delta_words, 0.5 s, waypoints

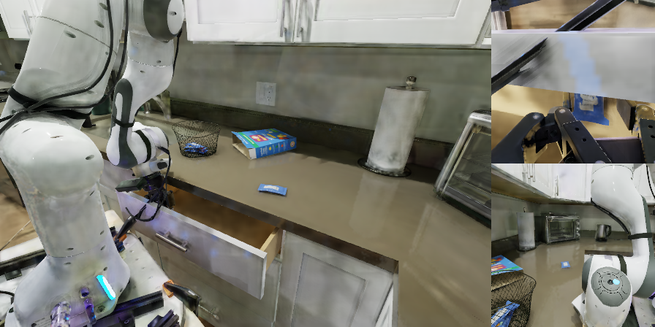R -277 567 698, 32 92 -23, -80 39 46, 49. Camera 430, 1 44 90, 100 -2 0

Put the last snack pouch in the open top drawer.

R right 1 up 183 away 3 tipaway 1 ccw 2 close 1
